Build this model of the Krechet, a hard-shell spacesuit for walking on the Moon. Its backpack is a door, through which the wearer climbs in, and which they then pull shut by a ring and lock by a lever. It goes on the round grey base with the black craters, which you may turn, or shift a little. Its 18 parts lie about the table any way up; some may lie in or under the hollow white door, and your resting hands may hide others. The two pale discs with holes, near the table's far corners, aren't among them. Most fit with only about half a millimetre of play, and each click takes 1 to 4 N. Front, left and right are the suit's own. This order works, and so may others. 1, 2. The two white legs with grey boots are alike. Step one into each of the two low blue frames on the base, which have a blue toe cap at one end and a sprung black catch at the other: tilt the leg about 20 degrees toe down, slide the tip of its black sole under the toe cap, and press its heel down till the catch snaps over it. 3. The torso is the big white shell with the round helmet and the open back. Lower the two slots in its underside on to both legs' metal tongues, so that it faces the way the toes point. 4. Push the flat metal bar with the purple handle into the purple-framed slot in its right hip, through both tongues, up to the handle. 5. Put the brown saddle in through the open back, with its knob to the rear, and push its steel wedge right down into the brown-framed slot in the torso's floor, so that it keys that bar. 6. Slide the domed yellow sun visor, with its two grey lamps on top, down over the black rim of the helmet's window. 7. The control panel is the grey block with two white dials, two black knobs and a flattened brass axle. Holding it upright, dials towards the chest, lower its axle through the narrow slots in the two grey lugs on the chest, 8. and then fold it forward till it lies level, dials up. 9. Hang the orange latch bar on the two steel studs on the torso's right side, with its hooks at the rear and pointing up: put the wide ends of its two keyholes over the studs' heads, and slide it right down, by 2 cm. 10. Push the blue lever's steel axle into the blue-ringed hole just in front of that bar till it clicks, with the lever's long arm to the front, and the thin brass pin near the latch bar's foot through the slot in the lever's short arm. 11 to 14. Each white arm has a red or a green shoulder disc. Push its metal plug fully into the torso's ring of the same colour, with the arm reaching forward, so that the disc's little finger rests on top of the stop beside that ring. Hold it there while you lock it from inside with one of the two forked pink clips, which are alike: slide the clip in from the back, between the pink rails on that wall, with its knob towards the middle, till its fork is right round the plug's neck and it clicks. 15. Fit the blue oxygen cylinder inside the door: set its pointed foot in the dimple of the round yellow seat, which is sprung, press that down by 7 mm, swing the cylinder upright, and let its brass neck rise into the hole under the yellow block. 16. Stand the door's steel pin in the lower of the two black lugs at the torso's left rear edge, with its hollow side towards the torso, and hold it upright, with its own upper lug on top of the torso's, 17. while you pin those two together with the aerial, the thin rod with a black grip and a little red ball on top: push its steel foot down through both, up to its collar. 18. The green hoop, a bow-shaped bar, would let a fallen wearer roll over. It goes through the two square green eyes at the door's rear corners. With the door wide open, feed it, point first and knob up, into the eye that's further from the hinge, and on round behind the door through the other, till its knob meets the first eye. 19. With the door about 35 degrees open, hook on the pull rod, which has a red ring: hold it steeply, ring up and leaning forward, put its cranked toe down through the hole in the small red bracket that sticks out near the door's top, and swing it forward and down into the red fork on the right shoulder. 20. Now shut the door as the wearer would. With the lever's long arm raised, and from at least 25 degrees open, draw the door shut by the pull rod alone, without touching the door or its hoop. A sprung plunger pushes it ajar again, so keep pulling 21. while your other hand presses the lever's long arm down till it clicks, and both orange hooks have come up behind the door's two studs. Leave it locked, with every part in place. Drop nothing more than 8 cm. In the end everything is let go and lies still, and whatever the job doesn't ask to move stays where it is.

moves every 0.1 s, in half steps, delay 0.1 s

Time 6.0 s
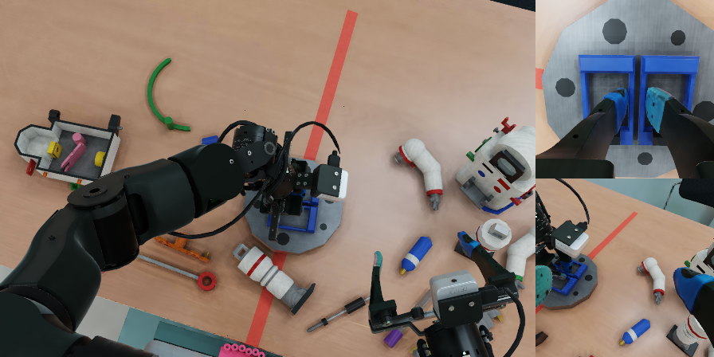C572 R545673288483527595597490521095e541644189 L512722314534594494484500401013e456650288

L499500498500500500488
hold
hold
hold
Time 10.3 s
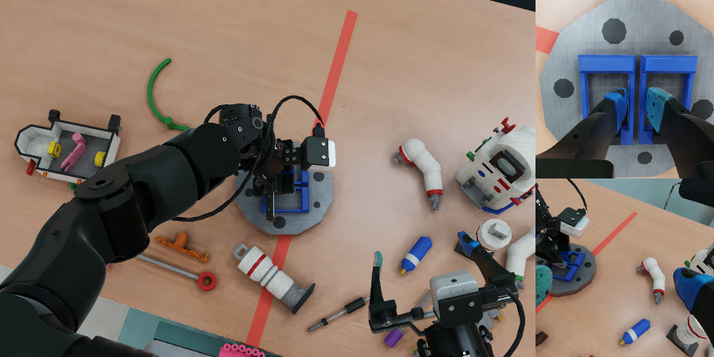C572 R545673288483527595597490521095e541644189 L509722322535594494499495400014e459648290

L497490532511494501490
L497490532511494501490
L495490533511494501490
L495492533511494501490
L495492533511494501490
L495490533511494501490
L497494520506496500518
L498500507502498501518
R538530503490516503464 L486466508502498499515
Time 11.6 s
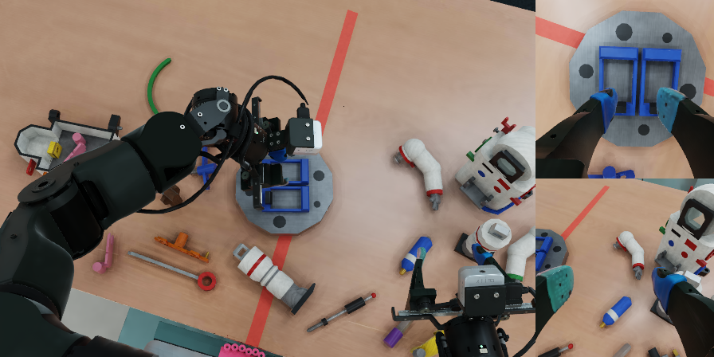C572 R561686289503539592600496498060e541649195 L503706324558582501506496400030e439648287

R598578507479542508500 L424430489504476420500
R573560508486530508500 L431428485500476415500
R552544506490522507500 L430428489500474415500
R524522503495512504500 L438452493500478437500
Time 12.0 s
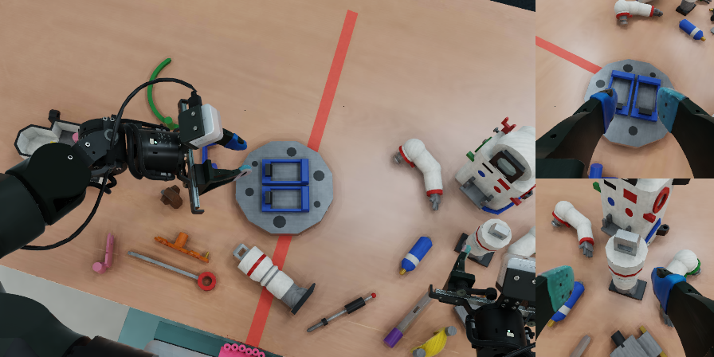C572 R576697290520548585597499478060e541653201 L491691322591539513518491402030e417645279

R505510503 L451472496498484459500
R496504501 L477486499498492480500e492490500
L487500504e496490509
L495506504
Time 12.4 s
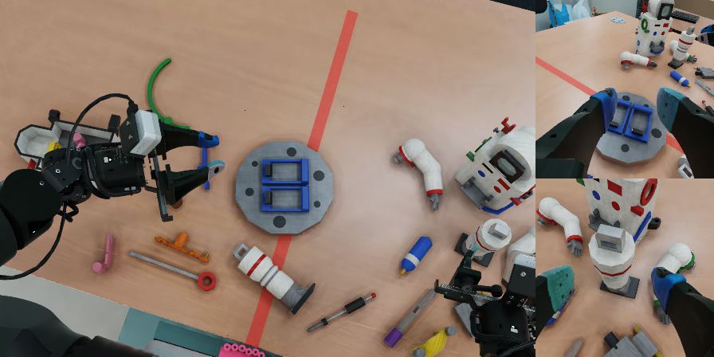C572 R578699290523550584597499474060e542655203 L484685321597514521523485404030e413645274

L497502505
L497502505
hold
hold
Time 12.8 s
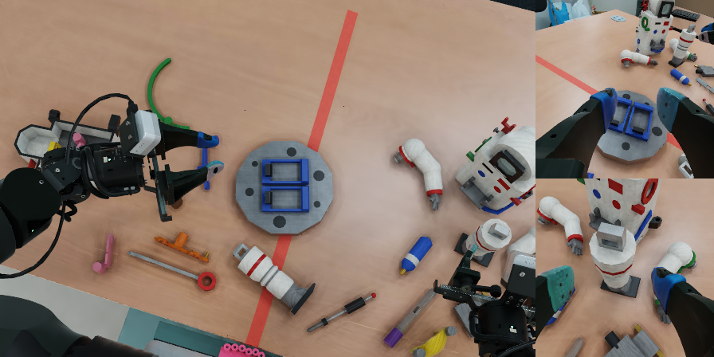C572 R578699290523550584597500474060e542655203 L484685322597514521523485404030e413644274

hold
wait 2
R505510517
R508518535501498502500
R510520541
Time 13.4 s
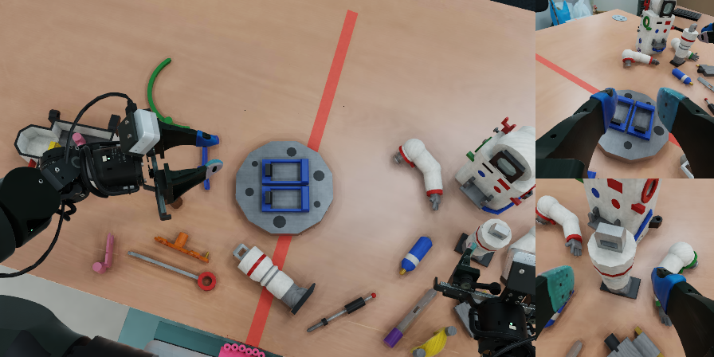C572 R579701292523550583596500474060e542655205 L484685322597515522524485404030e413644274

R509520539
R506516527
R501510518
R502504506500500500460
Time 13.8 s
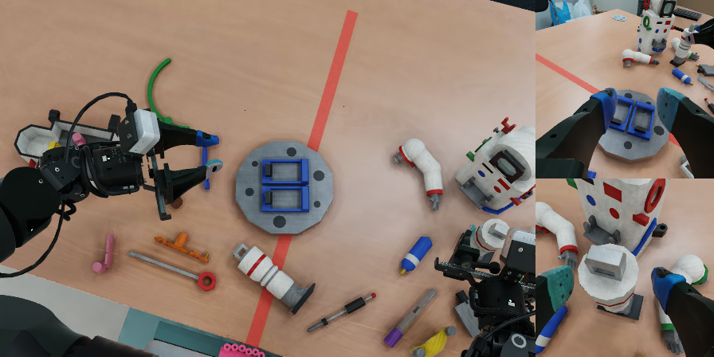C572 R581704298522550584597501474060e544658212 L484685322597515522524485404030e413644274

R499500502500498500460
R500500500500498500460
R500500500500498500460
R500500500500500500460
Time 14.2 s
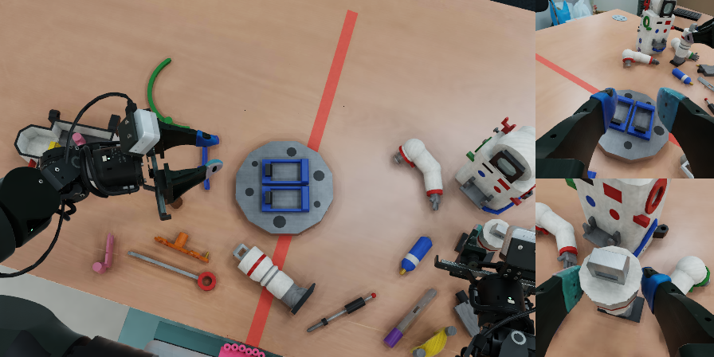C572 R581705299522550584597501474042e544658213 L484685322597515522524485404030e413644274

R500500500499500498460
hold
hold
hold
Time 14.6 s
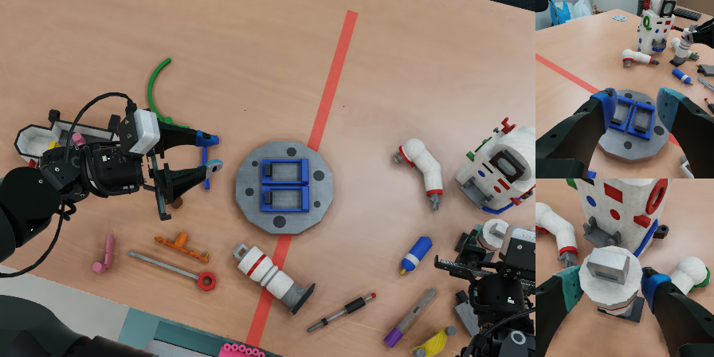C572 R581705299522550584597501474042e544658213 L484685322597515522524485404030e413644274

hold
R498468501
R494436502501498502490
R452426527507488508490
R413440544508482514490
R376462559510474520490
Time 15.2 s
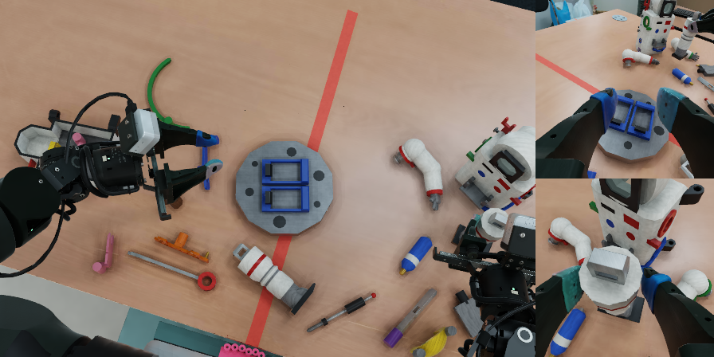C572 R575695302516551585598504479042e543657211 L484685322597515522524485404030e413644274

R358474564509470524490
R359480566509470524490
R360480568511470524490
R359490566509470524490
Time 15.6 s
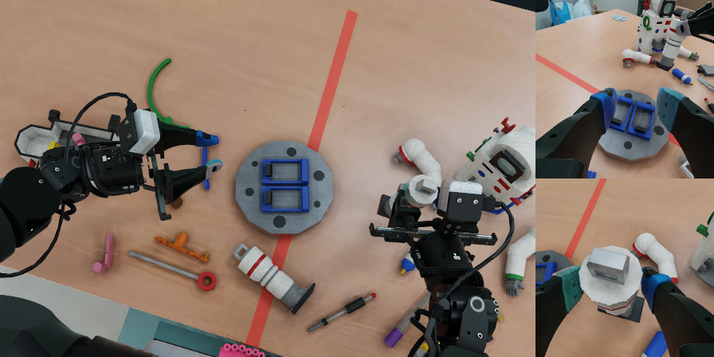C572 R548692313492548588598520499042e539660217 L484685322597515522524485404030e413644274

R361496566507472525490
R368508562507472523490
R373514558507472523490
R419520538504484513490
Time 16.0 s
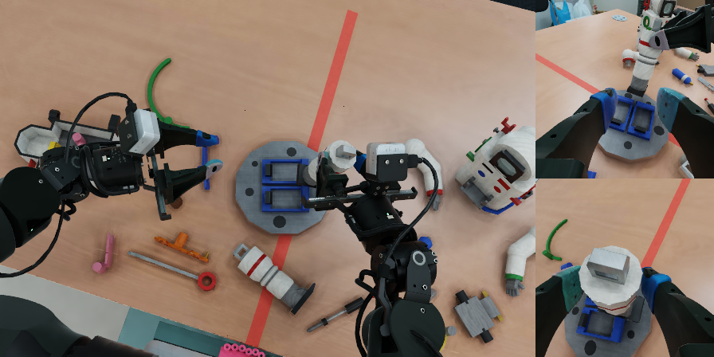C572 R520692325467540586592535519042e533663228 L484685322597515522524485404030e413644274

R460518520502492508490
R490512507e512498511
R499502504e514498504
hold
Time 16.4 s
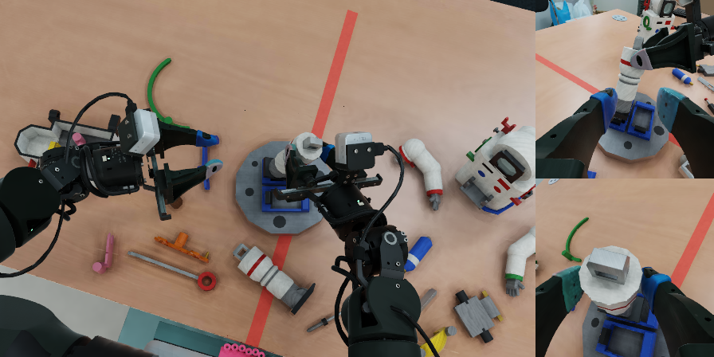C572 R511696329459537583588540526042e531663234 L484685322597515522524485404030e413644274

R505496503
R503496503
R503496503
R502496501
hold
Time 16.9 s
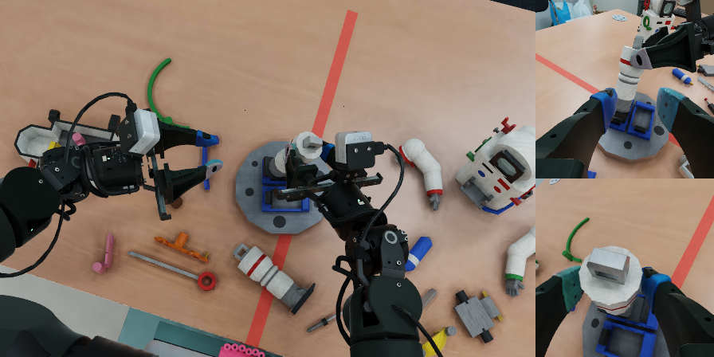C572 R512696329459537584588540526042e532663234 L484685322597515522524485404030e413644274

hold
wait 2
R499506502
R497512503
R497510503
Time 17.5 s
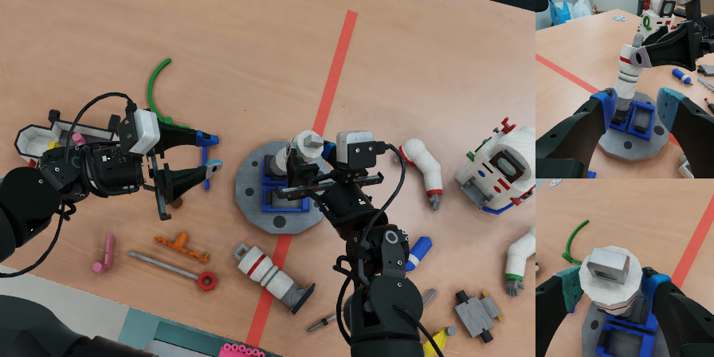C572 R512696329460536584588540525042e532663234 L484685322597515522524485404030e413644274

R496506501
R496500501
R496500499
R494500500
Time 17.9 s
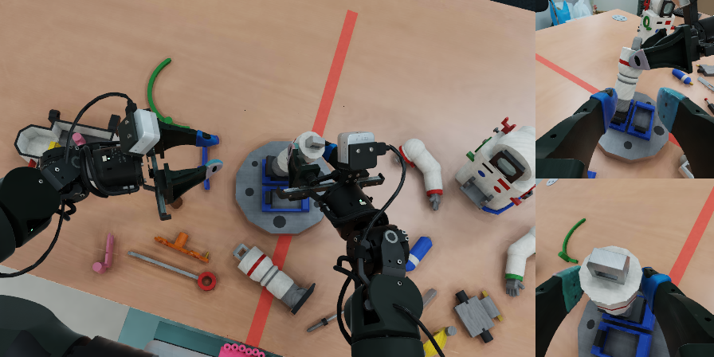C572 R513697330460537584588540525042e532663234 L484685322597515522524485404030e413644274

R496500499
R496500499
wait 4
R500502500
R500504500
R500506500
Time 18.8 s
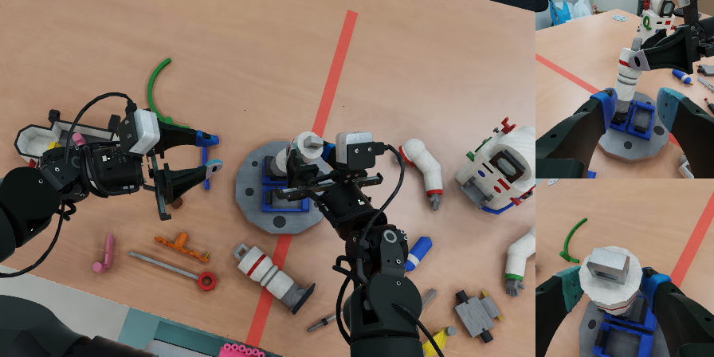C572 R512697329460536584588540525042e532663234 L484685322597515522524485404030e413644274

R500504500
R501504502
R501504502e516496504
R501506502e520496505
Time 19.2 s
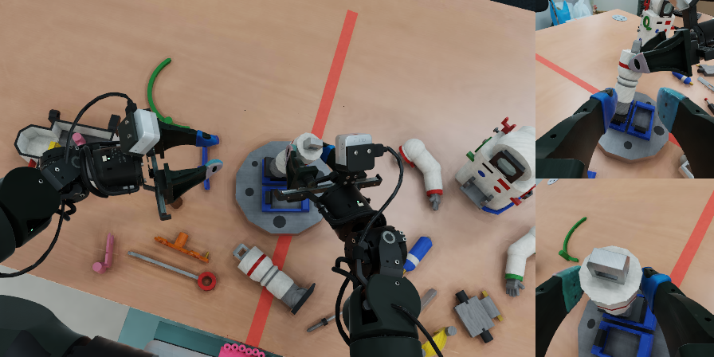C572 R511698330459536584588541526042e532663235 L484685322597515522524485404030e413644274

R506506500
R511506501
R511504501499502496490
R511504501
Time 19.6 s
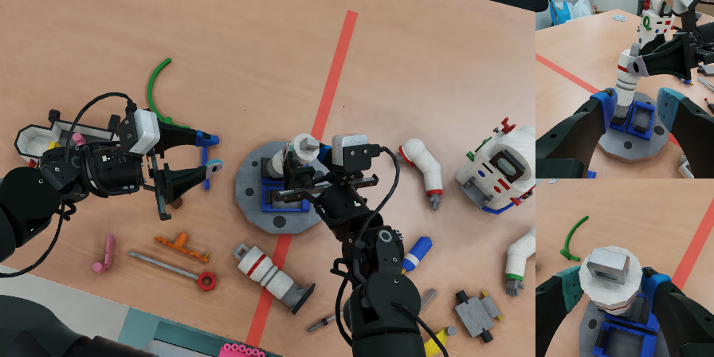C572 R511698329459536584588540526042e534663235 L484685322597515522524485404030e413644274

R510504499
R508504500
R508502500
R508502500
R508502500
R508502500
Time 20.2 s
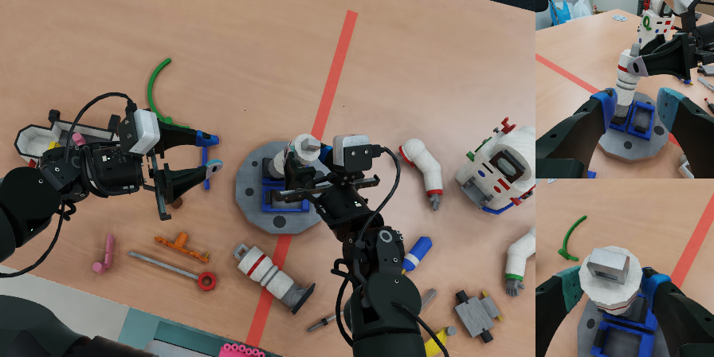C572 R512699329459536584588540525042e534663235 L484685322597515522524485404030e413644274

R506502500
hold
hold
hold
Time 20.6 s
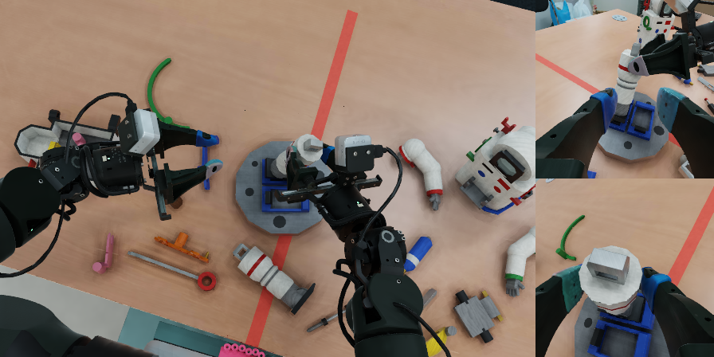C572 R513699329460537584589539525042e535663235 L484685322597515522524485404030e413644274

hold
R502500501
R504500501499500496490
R508502500499502490490
R508504498498500486490
R510504497499502490490
R515504500498504494490
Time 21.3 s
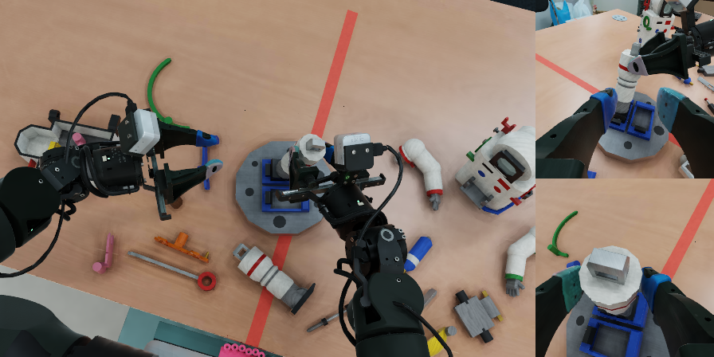C572 R514699330462540584591534525042e535663235 L484685322597515522524485404030e413644274

R513504500
R511504501
R510506499e511498501
R510506499
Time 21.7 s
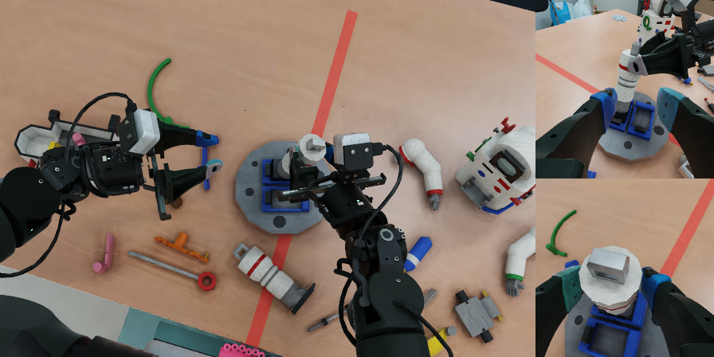C572 R514699330463540584591534524042e535662235 L484685322597515522524485404030e413644274

R510504499
R510504499
R510504499
R508502500
R508502500
R508502500
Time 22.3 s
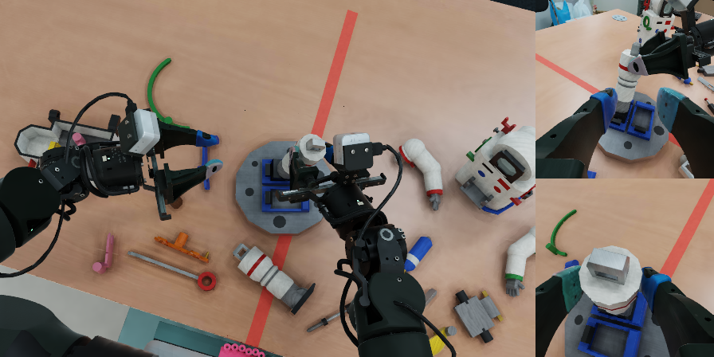C572 R514699330463540584591533525042e536662235 L484685322597515522524485404030e413644274

R500500500500500500490
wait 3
R493502498498500494490
R485502498499498490490
R483502499499498488490
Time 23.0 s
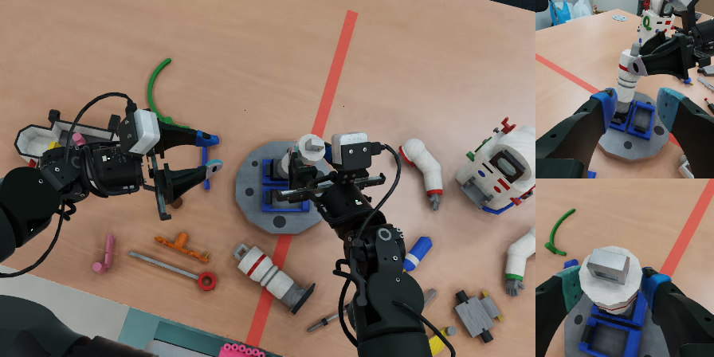C572 R513699330464541584592531525042e536662235 L484685322597515522524485404030e413644274

R479500500499500484490
R477500500500500479490
R480500502502500485490
R479502500499498484490
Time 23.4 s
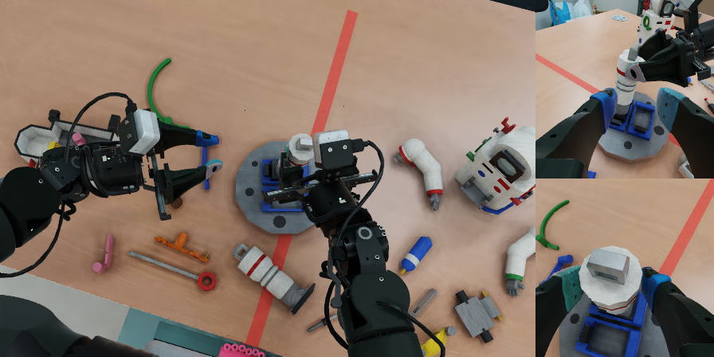C572 R510699330469545584595520525042e535663235 L484685322597515522524485404030e413644274

R477502500498500480490
R479502500499500484490
R481502499500498485490e505498509
R480502502499498482490e504496513
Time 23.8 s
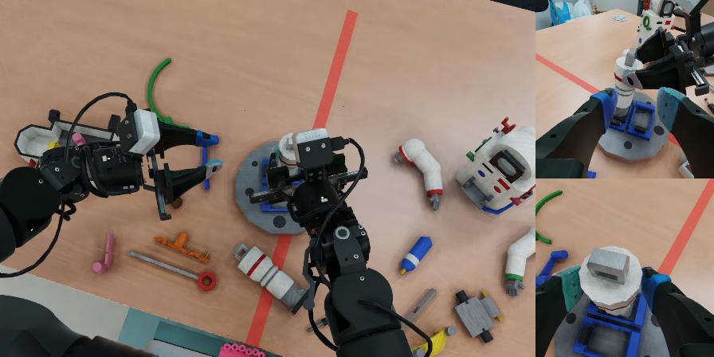C572 R507700330476549584597507524042e534663236 L484685322597515522524485404030e413644274

R482510497496498487490
R483512492494496493490
R486516489493496498490
R486520487492496500490
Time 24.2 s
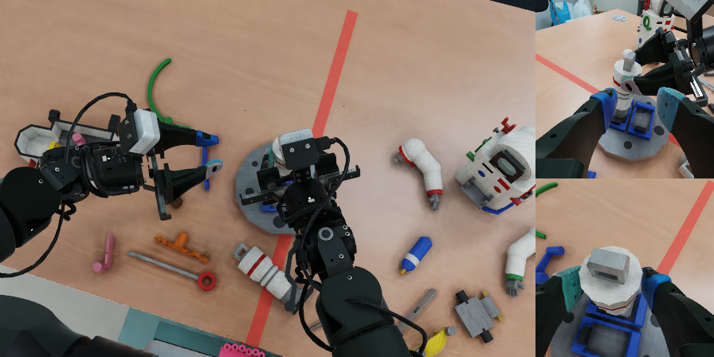C572 R506700330479550584597500525042e534662237 L484685322597515522524485404030e413644274

R487520485490496501490
R487522485490496501490e507498504
R487522485490496501490e507498504
R487522485490494501490
